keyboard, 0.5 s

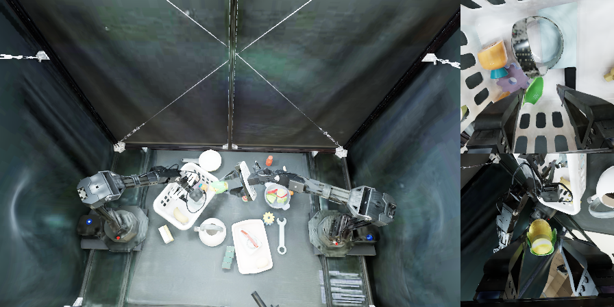R -9 965 351, -85 52 3, 35 62 -70, 43. L -188 1221 420, 13 99 2, -62 10 -78, 47. Camera 1248, 1 89 45, 100 -1 0

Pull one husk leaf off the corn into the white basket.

R> x43
